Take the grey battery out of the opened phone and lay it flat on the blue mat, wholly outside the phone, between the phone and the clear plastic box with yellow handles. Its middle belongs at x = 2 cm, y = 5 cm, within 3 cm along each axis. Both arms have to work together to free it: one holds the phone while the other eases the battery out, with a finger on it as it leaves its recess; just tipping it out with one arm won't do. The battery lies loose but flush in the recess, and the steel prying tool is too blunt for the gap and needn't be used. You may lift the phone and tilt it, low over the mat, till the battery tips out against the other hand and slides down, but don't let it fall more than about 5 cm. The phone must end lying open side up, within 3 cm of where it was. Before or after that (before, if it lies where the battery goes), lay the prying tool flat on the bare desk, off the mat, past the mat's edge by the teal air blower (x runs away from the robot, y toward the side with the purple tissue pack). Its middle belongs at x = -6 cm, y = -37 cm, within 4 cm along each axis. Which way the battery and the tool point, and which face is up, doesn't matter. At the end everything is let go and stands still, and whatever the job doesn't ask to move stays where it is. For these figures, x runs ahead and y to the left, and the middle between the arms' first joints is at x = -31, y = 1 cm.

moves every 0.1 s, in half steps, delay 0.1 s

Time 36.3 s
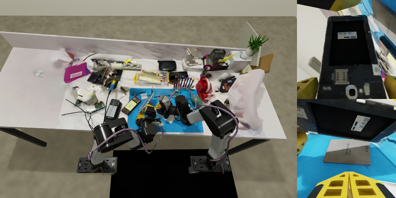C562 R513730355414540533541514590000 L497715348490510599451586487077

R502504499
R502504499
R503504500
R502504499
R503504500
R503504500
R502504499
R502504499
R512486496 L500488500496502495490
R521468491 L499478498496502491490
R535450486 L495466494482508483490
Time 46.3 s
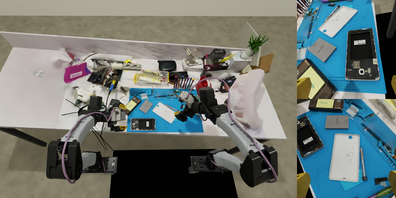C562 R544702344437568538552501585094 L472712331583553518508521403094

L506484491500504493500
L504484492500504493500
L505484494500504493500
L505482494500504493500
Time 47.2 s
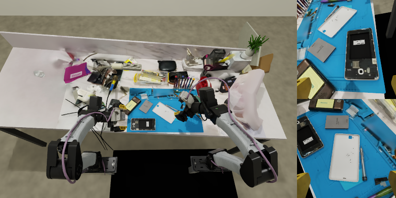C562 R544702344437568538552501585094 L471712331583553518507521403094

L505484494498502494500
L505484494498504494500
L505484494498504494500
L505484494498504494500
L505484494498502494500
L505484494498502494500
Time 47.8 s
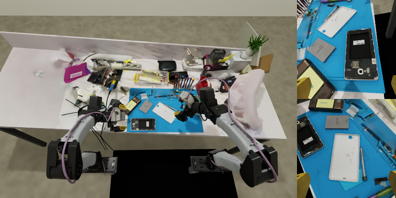C562 R544702344437568538552501585094 L471712331583553517507521402094

L505484494498502494500
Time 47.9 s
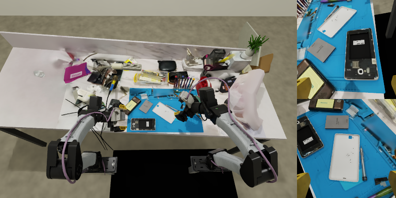C562 R544702344437568538552501585094 L471712331583553517507521402094

done
